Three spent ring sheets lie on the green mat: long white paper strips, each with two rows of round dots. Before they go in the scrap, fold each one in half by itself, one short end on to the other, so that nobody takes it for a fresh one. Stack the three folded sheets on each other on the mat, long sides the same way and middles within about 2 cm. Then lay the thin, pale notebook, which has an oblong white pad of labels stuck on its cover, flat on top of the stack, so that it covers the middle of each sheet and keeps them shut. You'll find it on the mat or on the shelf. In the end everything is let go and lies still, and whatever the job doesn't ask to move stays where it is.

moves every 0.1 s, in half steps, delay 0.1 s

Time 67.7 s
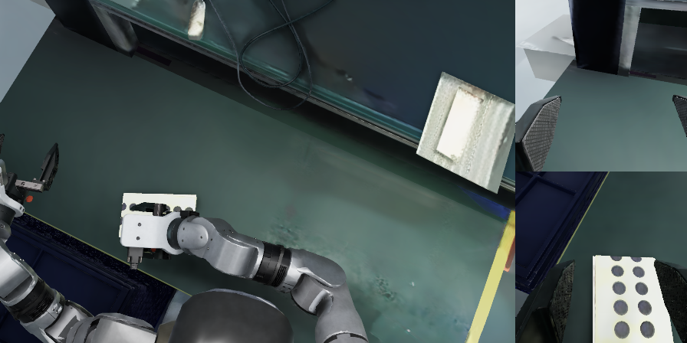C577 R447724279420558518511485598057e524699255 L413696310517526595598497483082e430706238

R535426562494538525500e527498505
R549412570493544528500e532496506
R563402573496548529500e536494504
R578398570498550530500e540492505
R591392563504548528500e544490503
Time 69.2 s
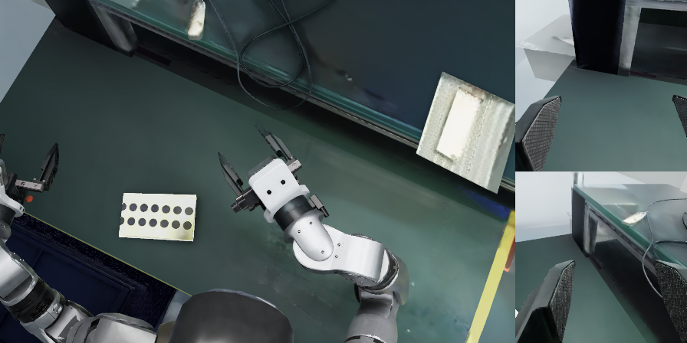C577 R495672303446514583582487556057e546693256 L413696310517526595598497483082e430706238

R508500504
R506506504
R504506505
R504506505
R504506505
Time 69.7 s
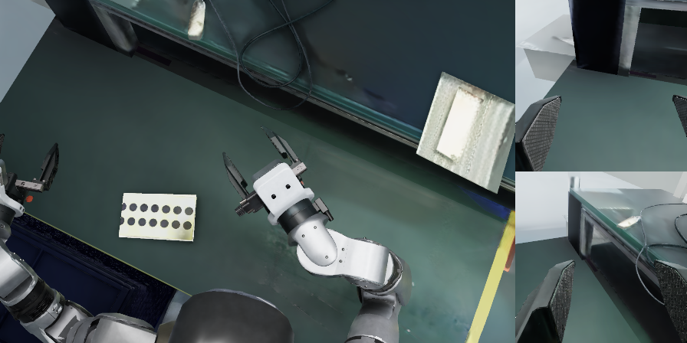C577 R496670302447512584583486555057e547693256 L413696310517526595598497483082e430706238

R504506505
R501504504
hold
hold
hold
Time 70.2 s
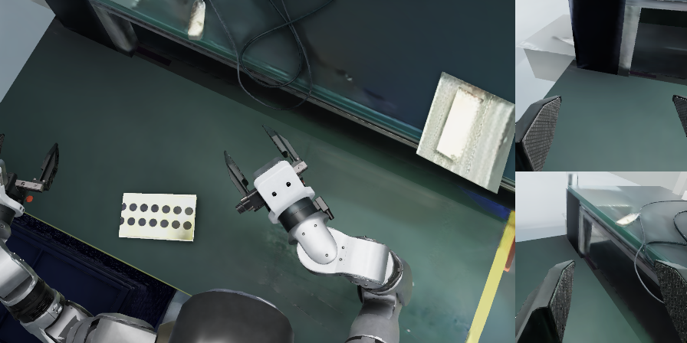C577 R496671303447514584583487554057e547693255 L413696310517526595598497483082e430706238

hold
R519502512498508501500e506498498
R572506540492532501500e519494493
R647510570484562504500e537488485
R720512580477588508500e551482477
R767512563474602511500e559476470
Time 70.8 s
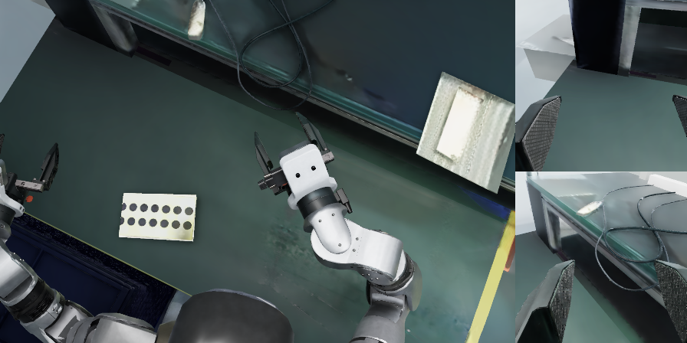C577 R512673311469519593594489534057e551691254 L413696310517526595598497483082e430706238

R784508527476606515500e558472466
R767502491480598516500e551472465
R717498466486582516500e540476469
R645494465491554512500e527482480
R569494479496526506500e513490489
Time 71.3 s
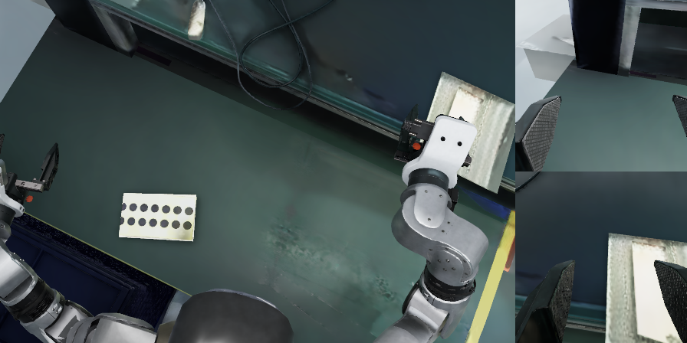C577 R567675313534535587593498465057e562686247 L413696310517526595598497483082e430706238

R523494492499508503500
R503494497
R499492498
R502492499
R502492499
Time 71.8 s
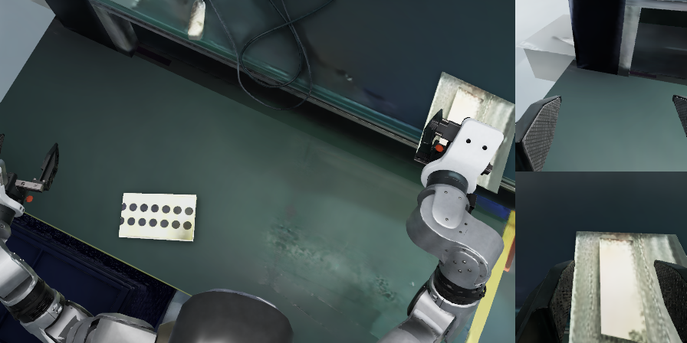C577 R572675312539537584591499458057e564685246 L413696310517526595598497483082e430706238

R502492499
R500494500
hold
hold
hold
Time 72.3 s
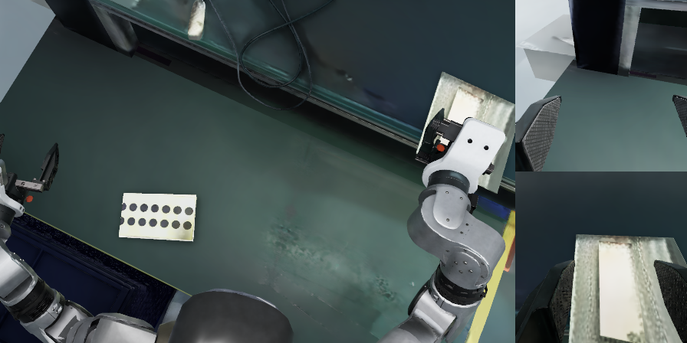C577 R573674312539537584591499458057e564685246 L413696310517526595598497483082e430706238

hold
R503512501494500502500
R506524504489502504500
R508532505486502507500
R506534506484500508500
R506536506482500509500
R506534506484500508500
R504534505489500504500e507496491
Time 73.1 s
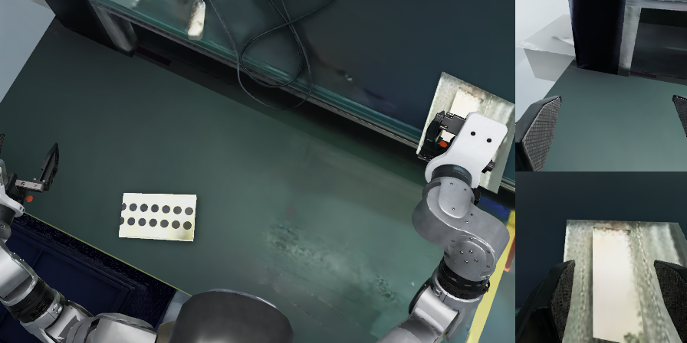C577 R574680313539547579590499457057e564684247 L413696310517526595598497483082e430706238

R501530502494500502500e506506487
R501530502
R497530503
R498520501500500500460
R500516500498500501460
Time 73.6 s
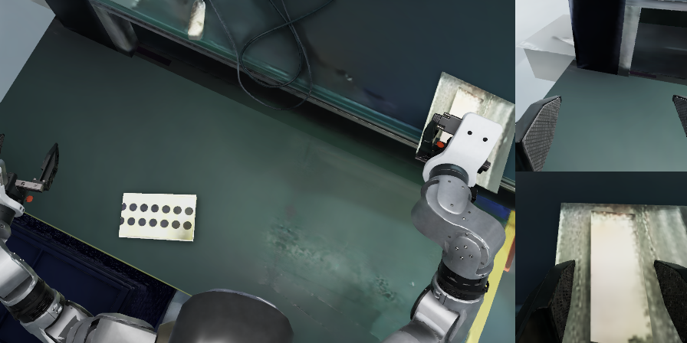C577 R575685313538549579590499457051e565685245 L413696310517526595598497483082e430706238

R501516497496500501460
R497516499494498502464
R497516499494498502464
R497518499494498502464
R497502499498498501490
R497490499501498497490
R498478501503500497490
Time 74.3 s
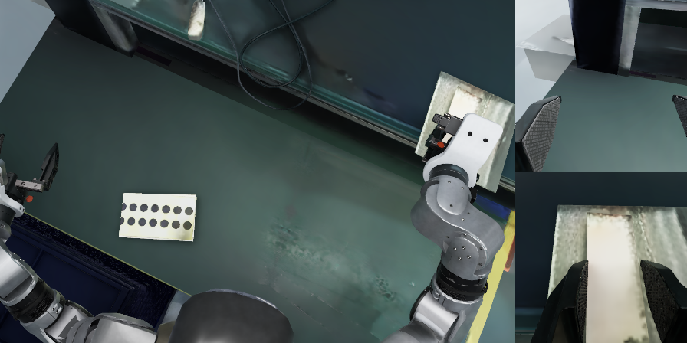C577 R575685313539548579590499456037e564685245 L413696310517526595598497483082e430706238

R498468501506500498490
R501458502508500497490
R503450503512502498490
R505446502511502496490
R503454501512502498490
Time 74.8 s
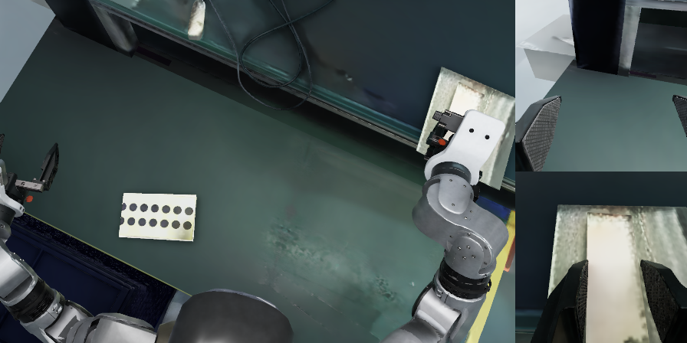C577 R574681313538547580591498458037e565683246 L413696310517526595598497483082e430706238

R504464501510502498490
R502476499508502499490
R502478499506502500490
R503478501506502500490
R503478501506502500490
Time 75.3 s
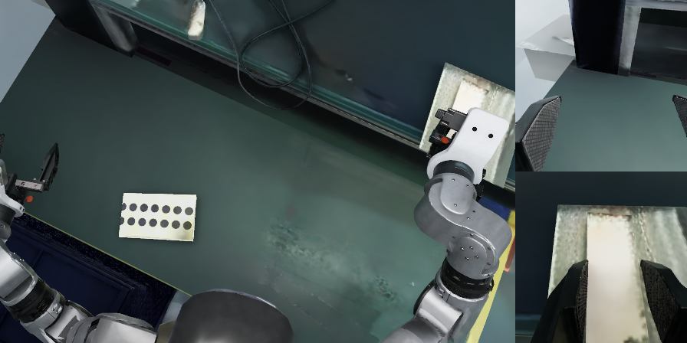C577 R575678314539545580590498457037e565682246 L413696310517526595598497483082e430706238

R503480501506502500490
R502484499
R502490499
R500492500
hold
